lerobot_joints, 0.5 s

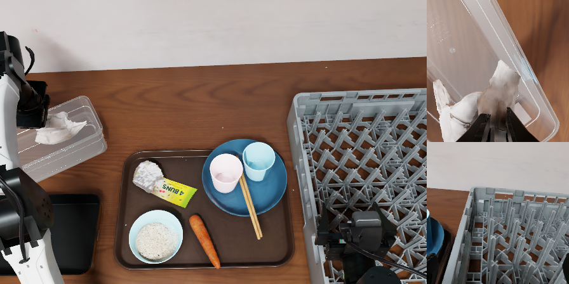R joints 2 2 1 -5 5 -6, 244 -264 169, 99 -8 -11, -7 -99 11, 90. L joints 14 136 137 -76 -2 -73, 505 390 155, 26 12 -96, 96 -7 26, 10. Camera 2 -7 879, 50 0 -87, -4 -100 -2
{"right_j1.pos": 2.5, "right_j2.pos": 2.0, "right_j3.pos": 0.6, "right_j4.pos": -4.8, "right_j5.pos": 5.2, "right_j6.pos": -6.3, "right_grip.pos": 100, "left_j1.pos": 13.8, "left_j2.pos": 135.7, "left_j3.pos": 137.4, "left_j4.pos": -76.2, "left_j5.pos": -2.1, "left_j6.pos": -73.1, "left_grip.pos": 11}

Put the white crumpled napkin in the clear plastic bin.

{"right_j1.pos": 2.5, "right_j2.pos": 2.0, "right_j3.pos": 0.6, "right_j4.pos": -4.8, "right_j5.pos": 5.2, "right_j6.pos": -6.3, "right_grip.pos": 100, "left_j1.pos": 13.9, "left_j2.pos": 143.5, "left_j3.pos": 139.1, "left_j4.pos": -77.8, "left_j5.pos": -2.3, "left_j6.pos": -72.8, "left_grip.pos": 10}
